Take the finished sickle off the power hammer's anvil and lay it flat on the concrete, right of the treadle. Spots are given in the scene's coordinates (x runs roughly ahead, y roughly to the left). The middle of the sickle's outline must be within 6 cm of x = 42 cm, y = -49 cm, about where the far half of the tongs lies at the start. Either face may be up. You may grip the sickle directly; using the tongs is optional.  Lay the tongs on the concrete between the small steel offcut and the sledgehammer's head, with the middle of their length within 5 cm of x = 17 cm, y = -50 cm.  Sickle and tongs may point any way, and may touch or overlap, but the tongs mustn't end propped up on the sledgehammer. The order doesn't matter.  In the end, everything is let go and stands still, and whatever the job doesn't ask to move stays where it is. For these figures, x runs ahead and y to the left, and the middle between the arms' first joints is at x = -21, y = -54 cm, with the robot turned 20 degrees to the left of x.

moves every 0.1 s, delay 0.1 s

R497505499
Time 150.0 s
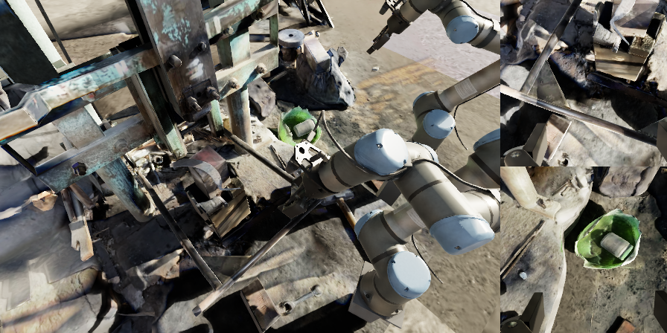C552 R627659531461588525550498586087 L523659348458587525549499587088

R494510498500501500500
R485525494499504500500
R478535492499506499500
R469550488498507499500
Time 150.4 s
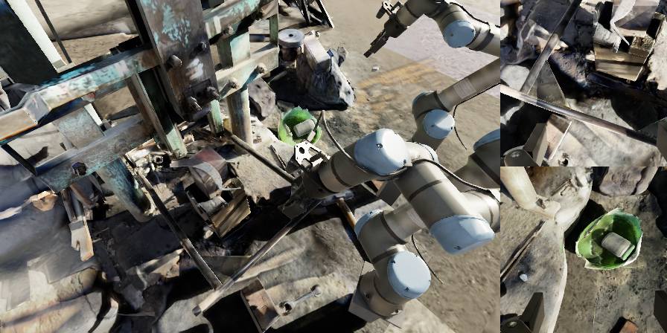C552 R624665530461589526553498585087 L523659348458587525549499587088

R464556487498508498500
R461563485498508498500
R461563486498509498500
R462563486498509499500
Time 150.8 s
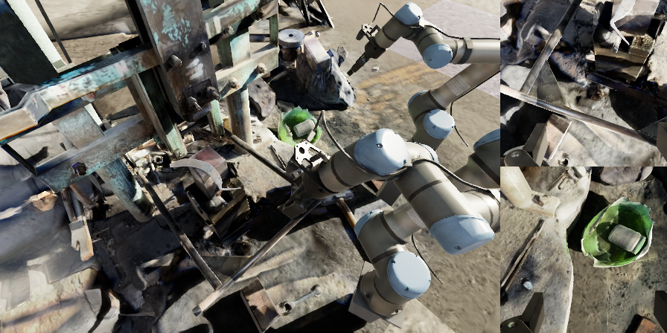C552 R611685525466590527561499579087 L523659348458587525549499587088

R461563486498509499500
R461563485499509499500
R461563485498509498500
R462563485498509498500
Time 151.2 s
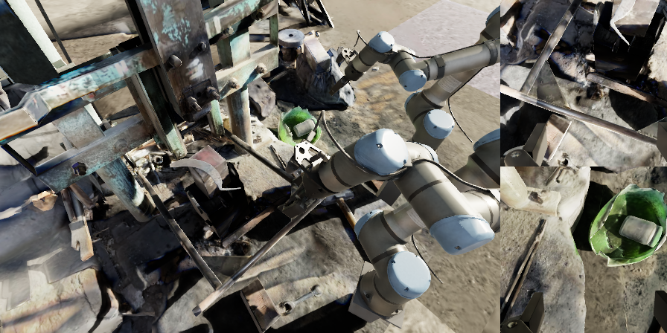C552 R597708520470591529570500572087 L523659348458587525549499587088

R462563485498508498500
R462564485498508499500
R462563485498509499500
R462563486498509499500
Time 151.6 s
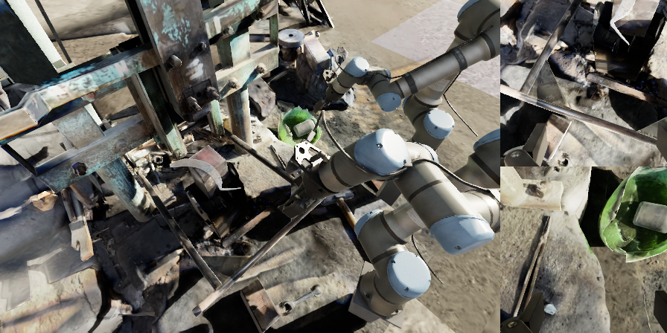C552 R583731515475592530577500564087 L523659348458587525549499587088

R461562485498509499500
R461563486498509498500
R461563485498509498500
R461563485498509498500
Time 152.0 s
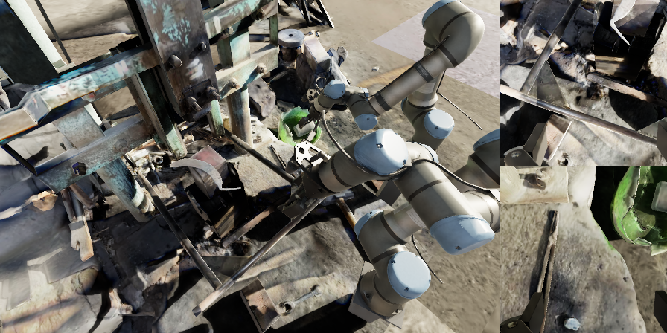C552 R569753510480593530584500554087 L523659348458587525549499587088

R461563484498508499500
R466555486499508499500
R470548488499506499500
R480532492499505499500
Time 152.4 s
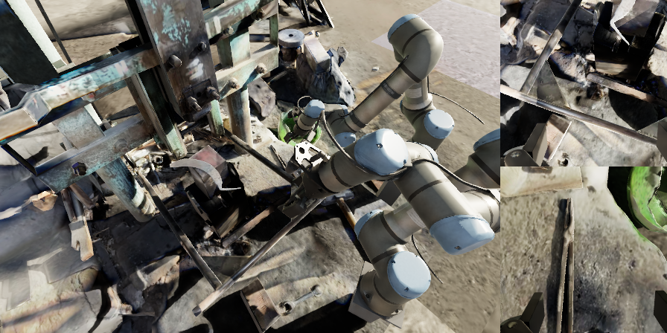C552 R556774506485594530589500545087 L523659348458587525549499587088

R486523494
R494510497
R497505498
hold
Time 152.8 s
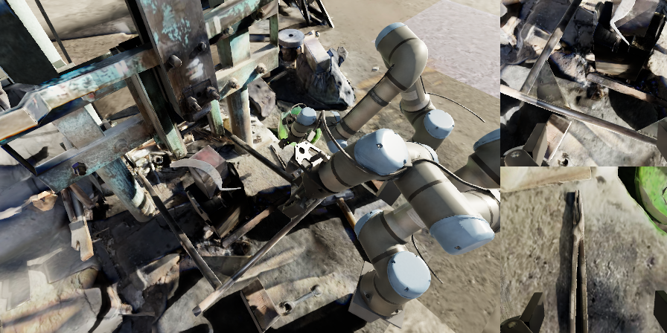C552 R552782504487595530591499542087 L523659348458587525549499587088

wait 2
R499507499498500500500
R498513499496500499500
R495529499491500496500
R493541500487500494500
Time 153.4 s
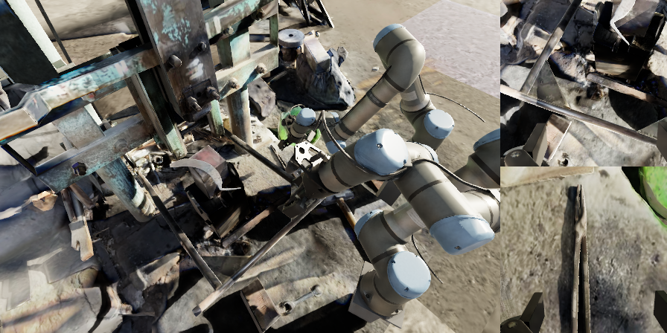C552 R551785503487596526590500543087 L523659348458587525549499587088

R492555500484500492500
R492559499483500491500
R494550499486500492500
R496537500489500494500
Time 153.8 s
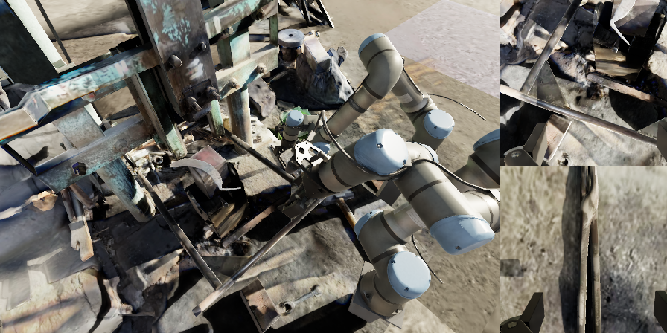C552 R548804503497600507590500543087 L523659348458587525549499587088

R499525501494500498500
R499522501
R500518501
R500516501
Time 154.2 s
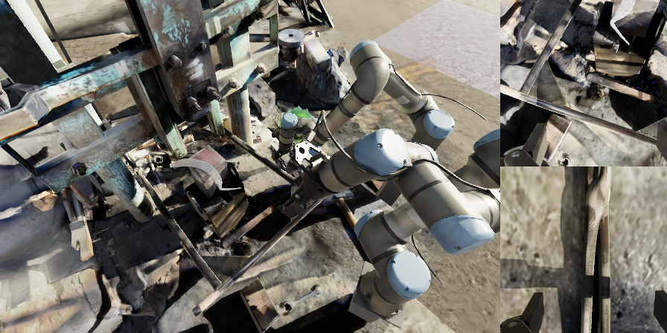C552 R547813502500600500590501543087 L523659348458587525549499587088

R500509501
R500504501
hold
hold
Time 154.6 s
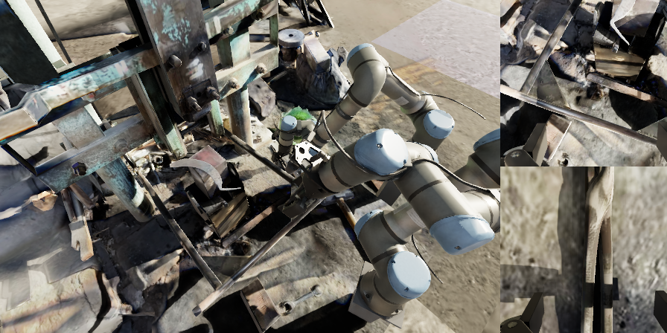C552 R547816502500600500590500543087 L523659348458587525549499587088

R500500501500501500460
R500500501500501500460
R500500500500500500460
R500500500500500500460
